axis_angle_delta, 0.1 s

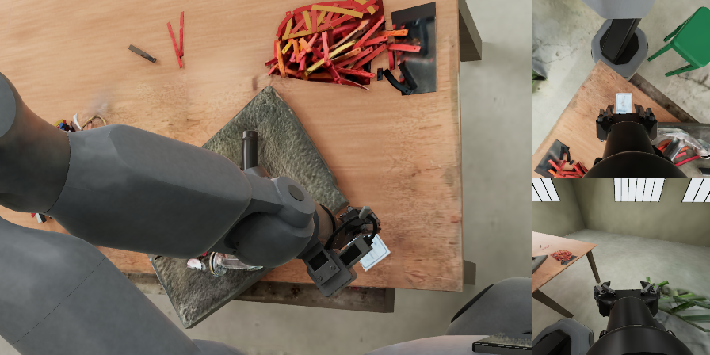R 297 -458 254, 76 28 -59, 37 -93 2, 90. L 211 261 22, 0 0 -100, -62 78 0, 61. Camera 145 -39 874, 18 48 -86, 5 -88 -47

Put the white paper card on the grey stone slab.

left position: -0.1 -0.1 -0.5; rotation: -0.33 0.08 -0.94 0.3; gripper: 6.1
